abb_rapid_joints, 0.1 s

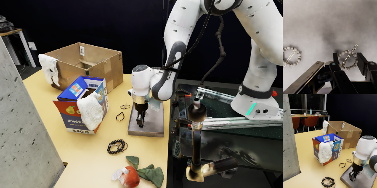R joints 4 45 6 -119 -11 162 18, 536 115 26, -3 2 -100, -2 100 2, 37. Camera 404 752 683, 17 -80 -57, -98 -21 0
MoveAbsJ [3.9,44.9,6.0,-119.0,-11.5,162.0,18.0], vmax, fine, tool0;
g_MoveTo 37.4;

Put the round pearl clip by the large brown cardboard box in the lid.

MoveAbsJ [6.0,45.3,4.0,-119.8,-12.2,164.4,20.0], vmax, fine, tool0;
g_MoveTo 5.3;
